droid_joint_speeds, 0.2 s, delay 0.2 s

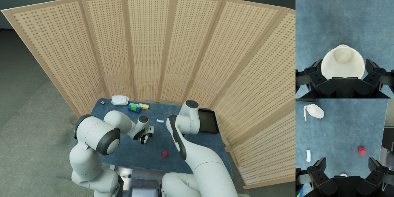R joints 0 -41 1 -153 0 113 45, 337 -250 318, 2 -1 -100, -100 -1 -2, 85. L joints -9 9 -23 -150 7 158 7, 365 16 64, -1 -1 -100, -100 -2 1, 85. Camera -104 -22 1148, 66 2 -75, 7 -100 3

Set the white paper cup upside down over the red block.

[0.00, 0.00, 0.00, 0.00, 0.00, 0.00, 0.00, 0.00, 0.02, -0.01, -0.01, -0.02, -0.02, 0.04, 0.05, 0.22]
